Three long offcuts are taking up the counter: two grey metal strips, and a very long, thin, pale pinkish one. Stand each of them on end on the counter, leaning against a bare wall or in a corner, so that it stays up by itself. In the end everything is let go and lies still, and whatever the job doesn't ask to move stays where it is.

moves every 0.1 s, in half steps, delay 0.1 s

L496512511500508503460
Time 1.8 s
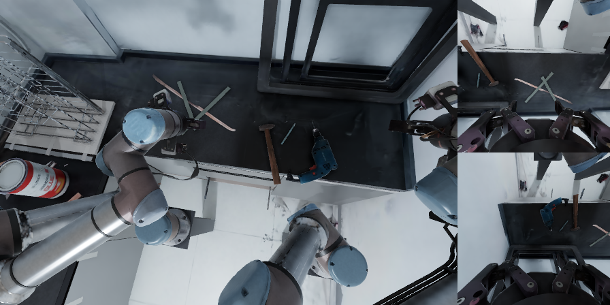C571 R607637309510587548402501518087 L448667335506588548401498516088

L493526522498516504460
L488546537499534508460
L484562551498548513490
L479572561498562515460
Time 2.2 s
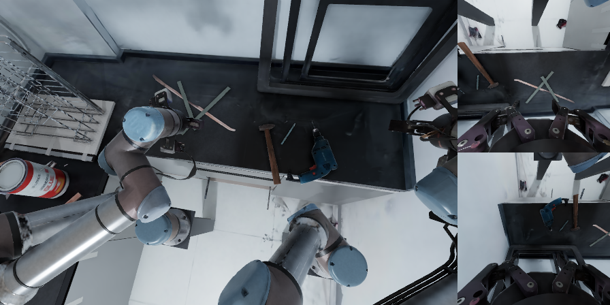C571 R607637309510587548402501518087 L448669337507588547403496522069

L477580568499574520471
L474582571499582520485
L474582571498586523485
L473578569498588523493
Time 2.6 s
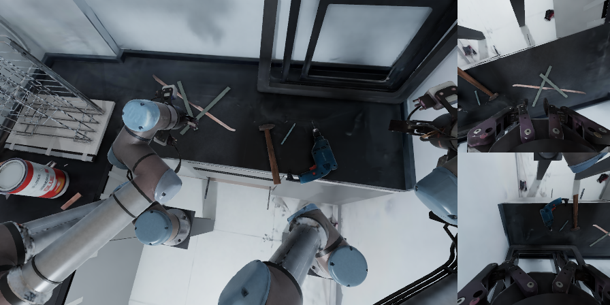C571 R607637309510587548402501518087 L445678345513589543413489549037

L473576566498588523500
L473574563498588523500
L476570564497588521500
L476568561497590521500
